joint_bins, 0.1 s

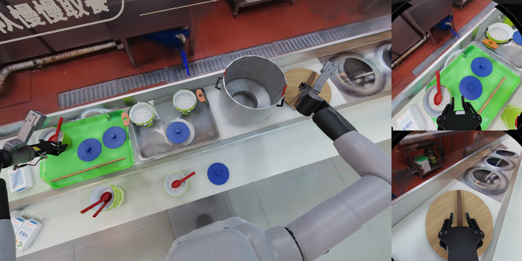R joints -65 101 44 -80 124 4 -48, 495 -681 68, 49 -65 -59, -80 -61 0, 40. L joints -114 61 125 -58 -50 28 -61, 554 469 106, 39 -23 -89, -70 -71 -12, 22. Camera 187 4 845, 32 -11 -94, -31 -95 0

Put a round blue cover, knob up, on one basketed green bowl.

128 128 128 128 128 128 128 146 129 129 128 121 123 132 129 79
